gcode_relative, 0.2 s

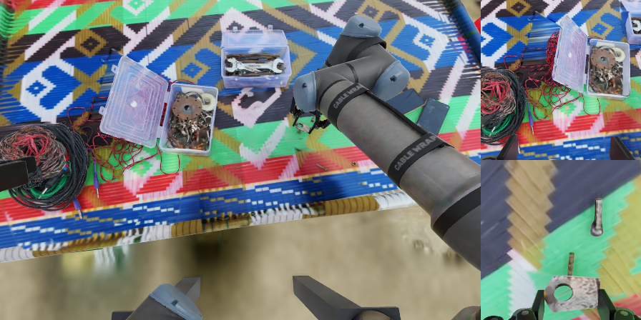R 602 -161 42, -34 22 -92, -48 -88 -3, 53. L 372 373 423, 48 2 -88, 0 -100 -2, 88. Camera 277 49 743, 29 -1 -96, -1 -100 1

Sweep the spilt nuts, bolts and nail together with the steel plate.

T1 G91 G1 X-2.4 Y14.2 Z-0.1 A1.7 B1.8 C-9.8 S35.2
